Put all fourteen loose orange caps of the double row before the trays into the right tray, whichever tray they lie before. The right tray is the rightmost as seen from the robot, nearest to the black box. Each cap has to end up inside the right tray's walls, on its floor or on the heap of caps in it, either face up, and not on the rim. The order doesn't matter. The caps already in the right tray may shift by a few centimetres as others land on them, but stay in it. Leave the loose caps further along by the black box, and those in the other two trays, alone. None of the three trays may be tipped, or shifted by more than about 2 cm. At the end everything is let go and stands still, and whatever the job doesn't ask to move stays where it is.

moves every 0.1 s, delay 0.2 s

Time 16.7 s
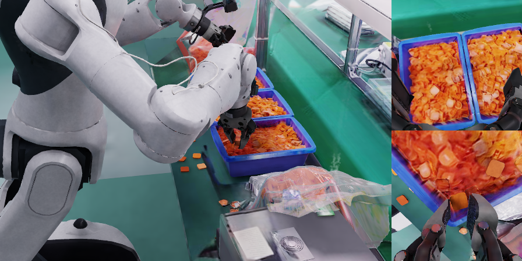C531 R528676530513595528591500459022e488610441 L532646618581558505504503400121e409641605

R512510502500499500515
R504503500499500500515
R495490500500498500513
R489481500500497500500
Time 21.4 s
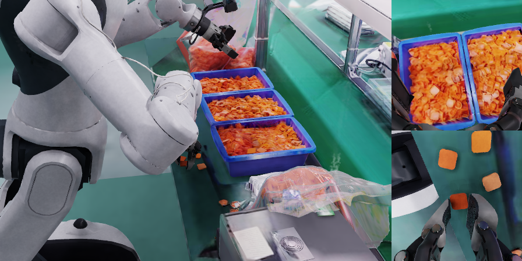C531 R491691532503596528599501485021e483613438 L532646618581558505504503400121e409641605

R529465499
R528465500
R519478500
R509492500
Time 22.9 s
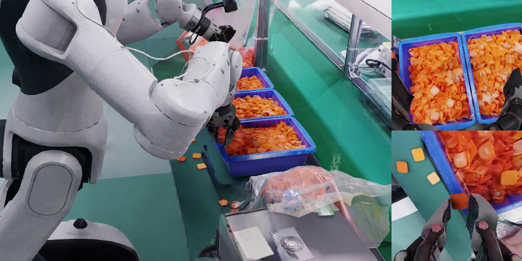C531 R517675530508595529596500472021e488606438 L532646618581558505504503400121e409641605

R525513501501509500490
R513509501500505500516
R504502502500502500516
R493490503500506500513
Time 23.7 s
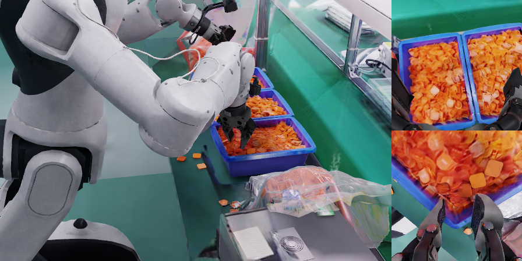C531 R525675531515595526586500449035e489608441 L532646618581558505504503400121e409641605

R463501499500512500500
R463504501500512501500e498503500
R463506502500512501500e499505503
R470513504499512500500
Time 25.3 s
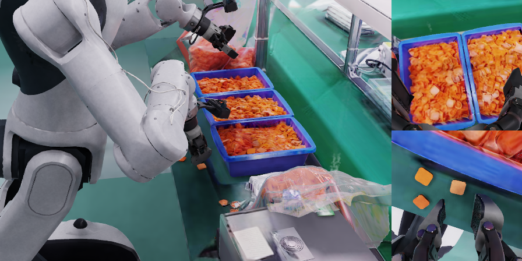C531 R501691534525596515552500415035e477625447 L532646618581558505504503400121e409641605

R500506502
R501504502
R501502502
R501500502e495504502
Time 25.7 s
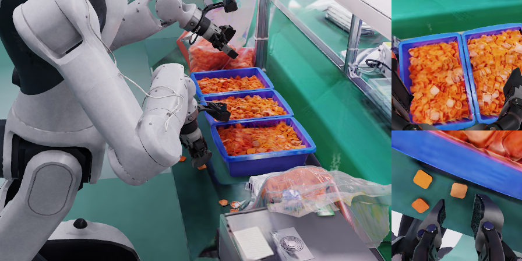C531 R501693534525596515552500415035e475628447 L532646618581558505504503400121e409641605

R500499502e496504502
R499500502
R500499502
hold
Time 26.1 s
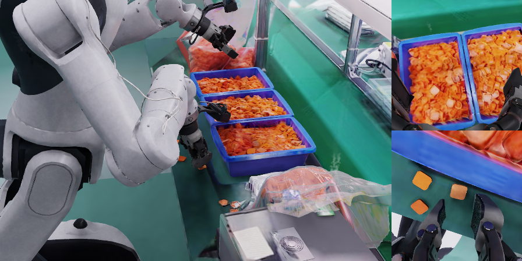C531 R501694535525596515552500415035e473629448 L532646618581558505504503400121e409641605

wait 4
R503506501
R506512502
R504513501
R501509501
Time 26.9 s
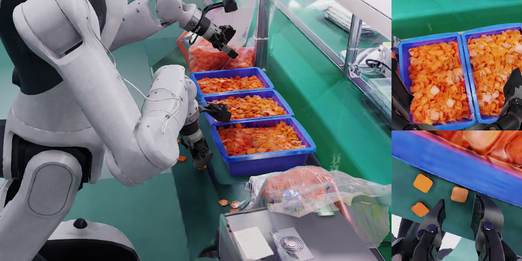C531 R502695535525596515552500415035e473629448 L532646618581558505504503400121e409641605

R499505501500500500464e490507502
R499502500500500500464e490507502
R498502500500500501477
R499501500500500500478
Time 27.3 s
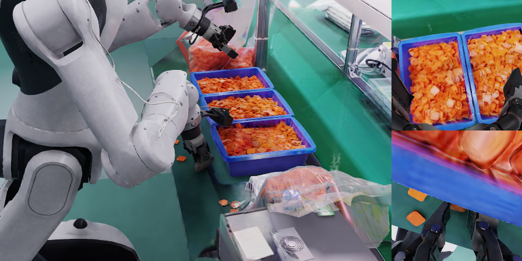C531 R503698536526595515552500415022e471631449 L532646618581558505504503400121e409641605

R495494499500500500478
R491487498500500500478
R490469498500493500490
R492454497501486499490e510487487
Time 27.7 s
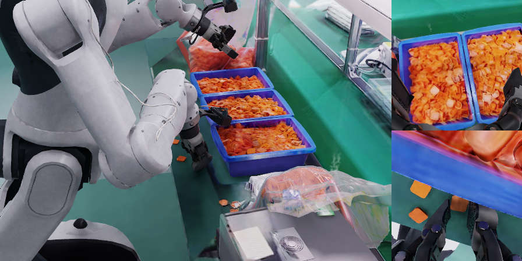C531 R501696536525596515552500414022e470631449 L532646618581558505504503400121e409641605

R508448498501484497490e515482488
R520450498501486498490
R519469499501492498490
R510489499
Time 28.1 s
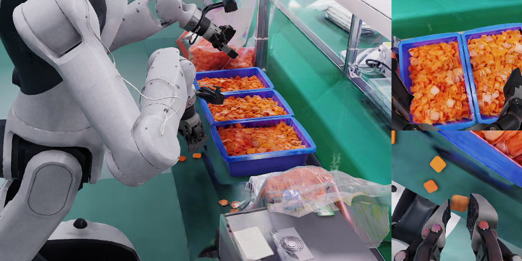C531 R499680535521596520567501426022e474627445 L532646618581558505504503400121e409641605

hold
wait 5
R513500502
R526500504500498500490
R536498505500498499490
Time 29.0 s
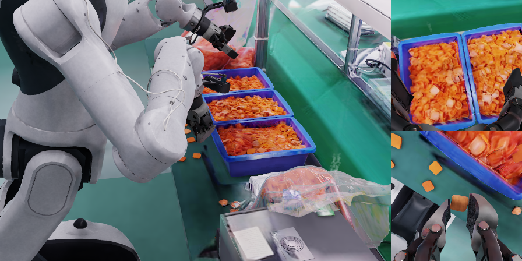C531 R503675535521595521571500429022e478624445 L532646618581558505504503400121e409641605

R537498506500498499490e520484505
R537498506501498499490e522481506
R539498503500498498490
R537500504499498499490
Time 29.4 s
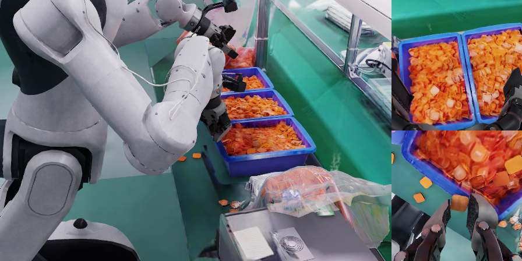C531 R514675537519595523573501432022e482621447 L532646618581558505504503400121e409641605

R536500506500498500490
R536501507501498500490e516487512
R535505506500498499490e516486513
R531510503499498499490
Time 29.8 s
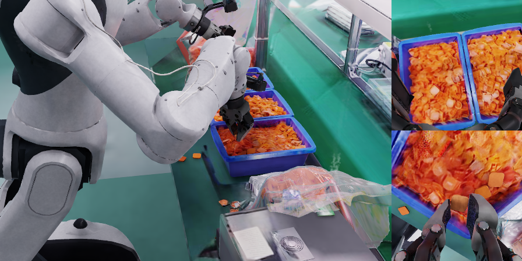C531 R530675538519595524576501436022e488617451 L532646618581558505504503400121e409641605

R524514504500498500490
R513509503500499500515
R503503502500500500515
R494490503500498500513
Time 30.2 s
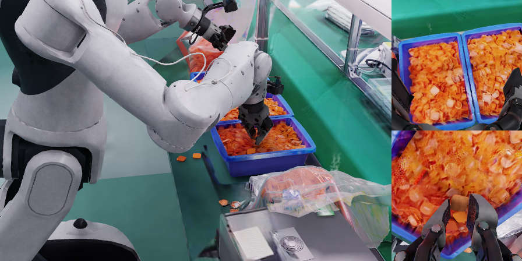C531 R541679539519595524578500438022e492614455 L532646618581558505504503400121e409641605

R487481502500496500500e506487493
R479484502500495499500e504488489
R474492500499495499500
R467498501499495500500
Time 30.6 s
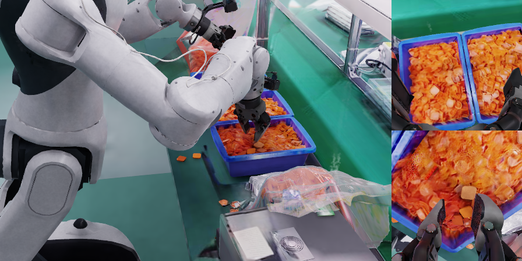C531 R537675541517595525581501441035e493612454 L532646618581558505504503400121e409641605

R467500501500496500500
R466502501500496500500
R466502500499495500500e500495492
R466501500499495500500e501493494
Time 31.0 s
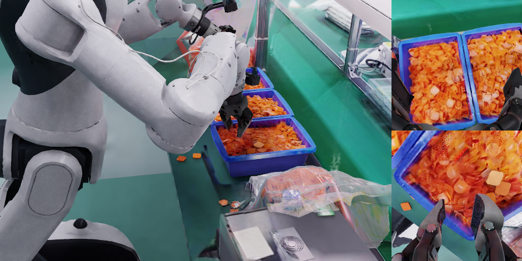C531 R525674541517595526584500446036e492611450 L532646618581558505504503400121e409641605

R469499501500495500500
R468502502500495500500
R468506502500495500500
R467512502499495500500
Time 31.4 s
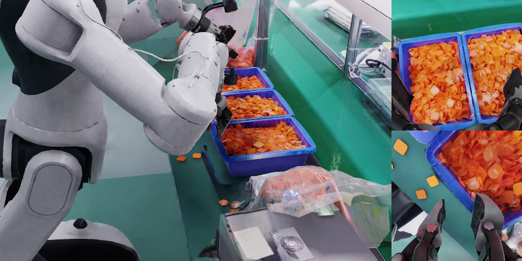C531 R511674542514595526588500452036e491611448 L532646618581558505504503400121e409641605

R469515502499496500500e500501502
R471519504500495501500e500502503
R476522504500495500500
R487514503
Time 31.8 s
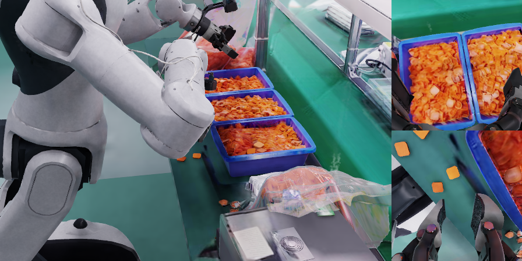C531 R498679543513596527591500458036e490612448 L532646618581558505504503400121e409641605

R489515502500498501500
R492517503500497500500
R490520502499497500500
R494512502
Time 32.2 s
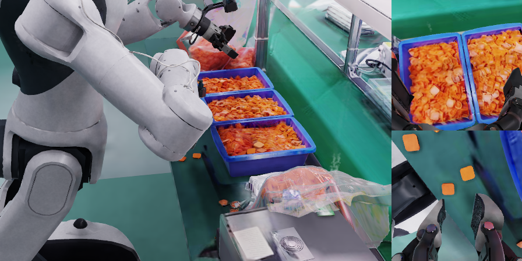C531 R493686544511595527593500462036e489614449 L532646618581558505504503400121e409641605

R496509502
R497509502
R496510502
R497509502
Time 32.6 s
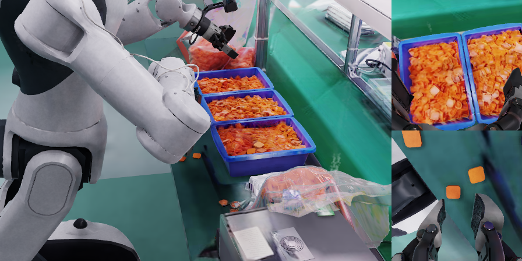C531 R491691544511596527593500464036e488616450 L532646618581558505504503400121e409641605

R498507502
R498506502
R498506502
R498507501
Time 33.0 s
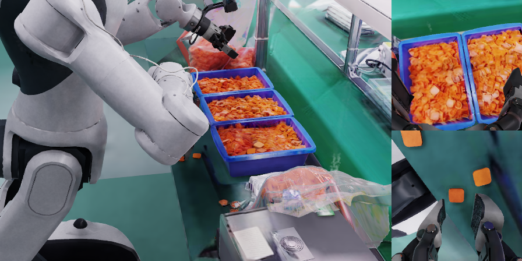C531 R489694545511596527593500464036e487618451 L532646618581558505504503400121e409641605

R499505501
R500503501
hold
hold
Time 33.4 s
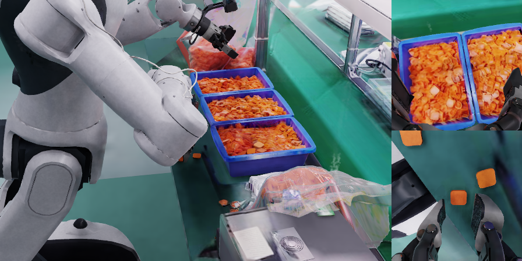C531 R489696545511596527593500464036e487619451 L532646618581558505504503400121e409641605

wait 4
R500504500
R500507500
R499506500500500501464
R499503500500499500464
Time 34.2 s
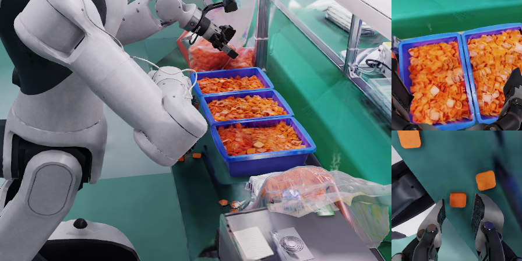C531 R489697545511596527593500464036e487619451 L532646618581558505504503400121e409641605

R500501500500500500476
R500500499500500500481
R500494499500500500480
R500487500500500500481
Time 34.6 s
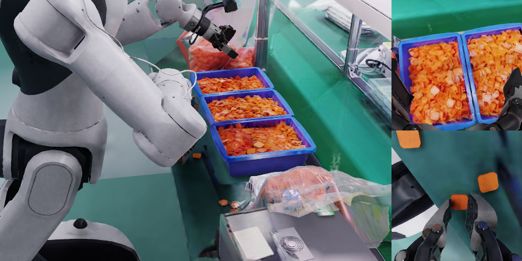C531 R489698545511596528593500464019e486619452 L532646618581558505504503400121e409641605

R507474499
R514463498
R523460498
R527463498
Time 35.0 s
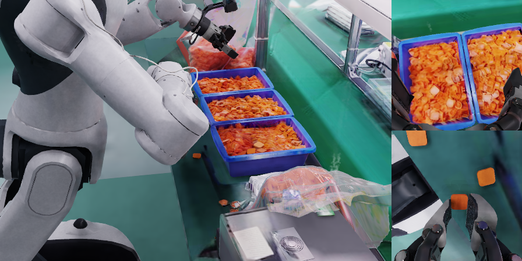C531 R489691545510596527593500464019e488617451 L532646618581558505504503400121e409641605

R530465497502501499490
R530465496
R519479496
R508491499
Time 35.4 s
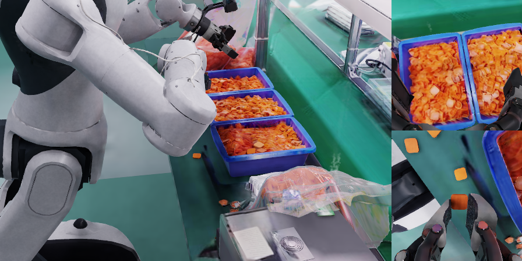C531 R498677544510595528593501464019e491611448 L532646618581558505504503400121e409641605

hold
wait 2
R514500497
R528500496
R538500495501502498490
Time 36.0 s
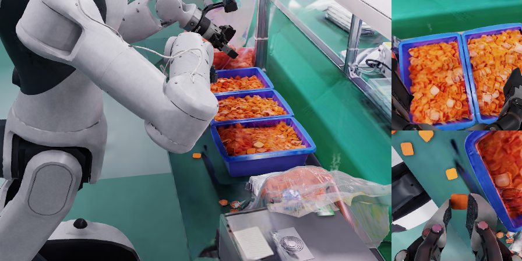C531 R502674543510595529593501465019e492609447 L532646618581558505504503400121e409641605

R538500495
R538501494
R539500494
R538503495500502500490
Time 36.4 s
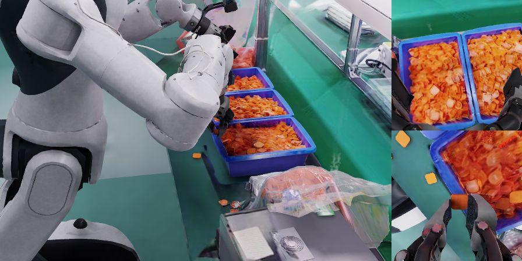C531 R515674541511595529593500464019e493607446 L532646618581558505504503400121e409641605

R537506497
R531511498501502499490
R525514498
R513509499500501500518
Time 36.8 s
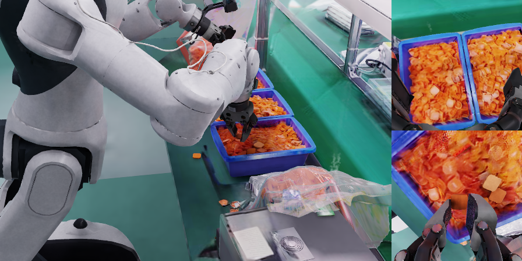C531 R530677539512595529593500463019e494606448 L532646618581558505504503400121e409641605

R504503500500501500518
R493490503501500500514
R486481503
R477484504501501499500
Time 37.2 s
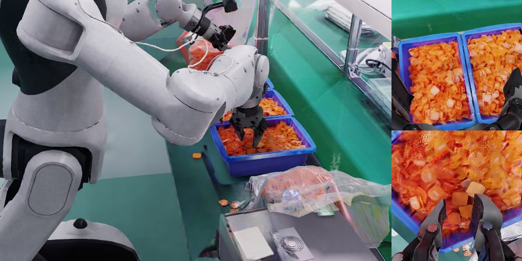C531 R534679538512595529592500461034e494606449 L532646618581558505504503400121e409641605

R472491504
R466498503
R464501502500500500500
R464502502500501500500
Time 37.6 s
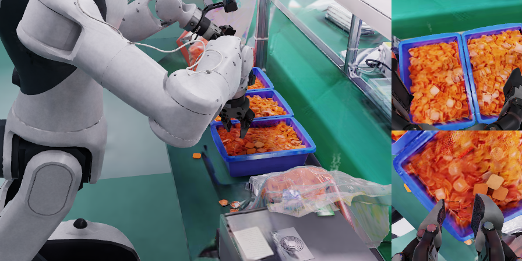C531 R525674540514594531592499460035e493606446 L532646618581558505504503400121e409641605

R464502502
R464502503500500501500
R464503504501500501500
R465507505501500500500
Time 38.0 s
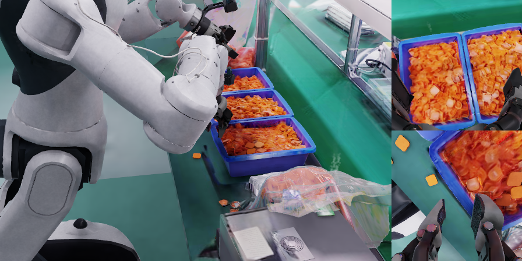C531 R511674542515594530591499458035e491608445 L532646618581558505504503400121e409641605

R466511505
R475519509500500500500
R485526511501501500500
R496529509
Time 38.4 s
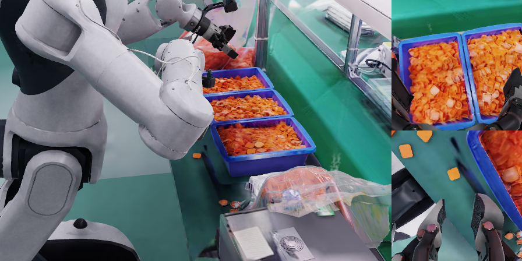C531 R498677543515594531590499457035e489612446 L532646618581558505504503400121e409641605

R501526507
R504520506
R502512504
R502510502
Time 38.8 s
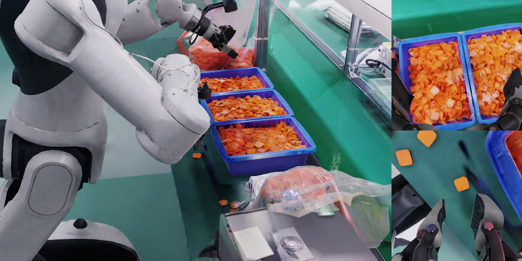C531 R497687546516594531590500456035e488616449 L532646618581558505504503400121e409641605

R502510503
R502510502
R502508502
R502507502
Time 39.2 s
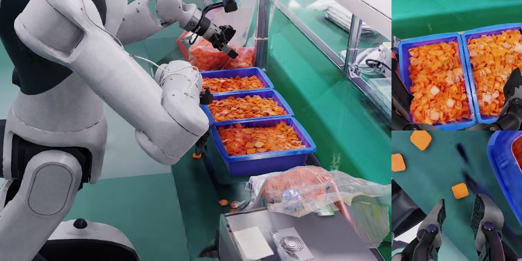C531 R498692548515594531590500456035e487618451 L532646618581558505504503400121e409641605

R501507502
R501507502
R501506502
R501505502
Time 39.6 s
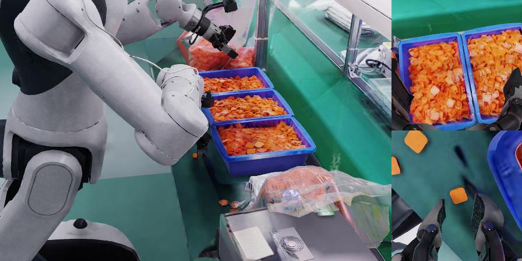C531 R499694548515594531590500456035e487619451 L532646618581558505504503400121e409641605

R500503502
hold
hold
hold
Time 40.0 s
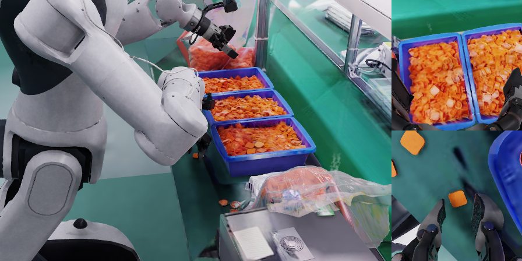C531 R500696548515594531590500456035e487619452 L532646618581558505504503400121e409641605

hold
R499504501
R499508501
R499506500500500500464
R500502500500501500464
R501501499500501500477
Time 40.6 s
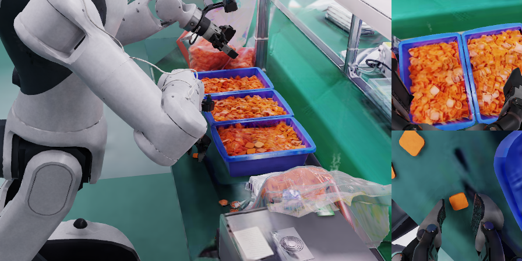C531 R499698549516594532590500457029e486620453 L532646618581558505504503400121e409641605

R500501499500500500478
R498493499500500500478
R495486498500500500478
R495468497499500501490
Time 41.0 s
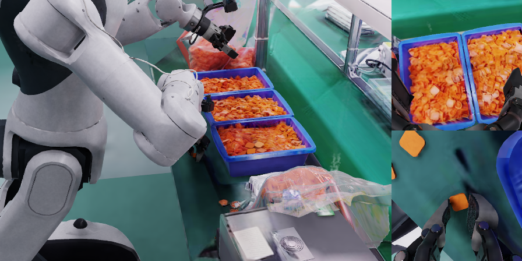C531 R499698549516594532590500456022e487619452 L532646618581558505504503400121e409641605

R497454496498500501490
R512446494499500500490
R523448487498500500490
R520468490
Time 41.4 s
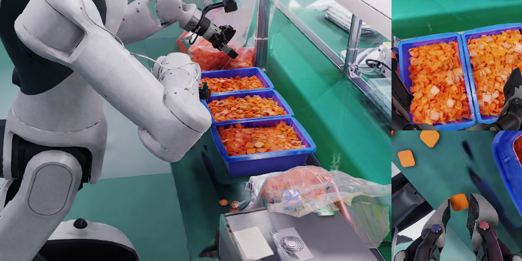C531 R496685547513595529590501457022e489616451 L532646618581558505504503400121e409641605

R510488498
hold
hold
R511499496
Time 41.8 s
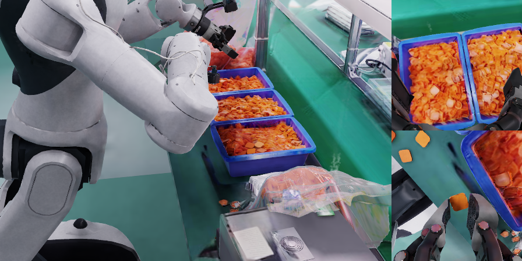C531 R502674544514595528590500457022e492610448 L532646618581558505504503400121e409641605

R522499494
R532499492
R532499492
R532499491
R533499492
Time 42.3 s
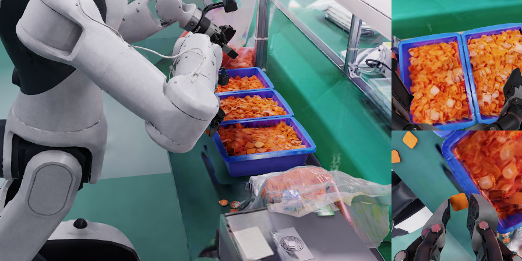C531 R509675542513595528591500458022e492609447 L532646618581558505504503400121e409641605

R532501492
R532503492e504492499
R525509493
R520515493
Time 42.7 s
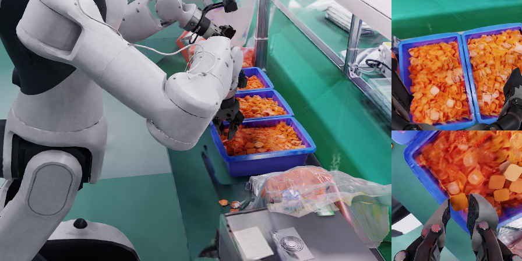C531 R521675539513595528590500457022e493607446 L532646618581558505504503400121e409641605

R509511496500501500515
R502504499500501500515
R500486499502504499512
R500473497503508497500
